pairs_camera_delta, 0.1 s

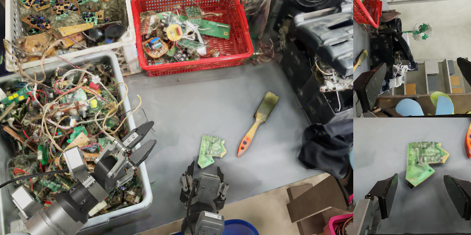R 66 114 828, 13 -51 85, 98 21 -2, 58. L -42 28 633, 71 -65 28, 0 -40 -91, 82. Camera 825, 0 -40 -92

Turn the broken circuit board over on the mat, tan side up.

R: position x=+3 y=-8 z=+12 rotation rx=+0.0 ry=+0.1 rz=+0.4 grip=+1 | L: position x=+0 y=+0 z=+0 rotation rx=+0.0 ry=+0.0 rz=+0.1 grip=+1
